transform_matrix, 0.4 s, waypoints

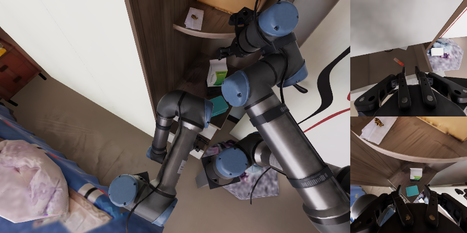R 375 -293 1103, 48 -2 -88, -3 -100 1, 69. L 236 -177 435, 29 -40 -87, -82 -58 0, 30. Camera -78 36 1648, 41 -10 -91, -24 -97 0
right matrix: 0.875 -0.029 0.483 0.375 -0.023 -1.000 -0.019 -0.293 0.483 0.005 -0.876 1.103; gripper: 0.069
left matrix: 0.501 -0.816 0.288 0.236 -0.708 -0.578 -0.405 -0.177 0.497 -0.001 -0.868 0.435; gripper: 0.030

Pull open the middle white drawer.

right matrix: 0.876 -0.028 0.482 0.375 -0.022 -1.000 -0.019 -0.293 0.483 0.006 -0.876 1.103; gripper: 0.068
left matrix: 0.566 -0.816 0.120 0.174 -0.797 -0.578 -0.173 -0.116 0.210 0.003 -0.978 0.436
